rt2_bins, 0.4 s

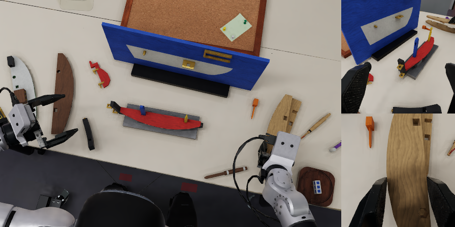R 284 -273 57, 70 -6 -72, -8 -100 0, 43. L 245 216 160, 59 -78 -21, -80 -60 0, 81. Camera 82 -54 940, 26 5 -96, 20 -98 0

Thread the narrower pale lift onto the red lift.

0 110 185 131 154 158 222 255 128 128 128 128 128 128 0
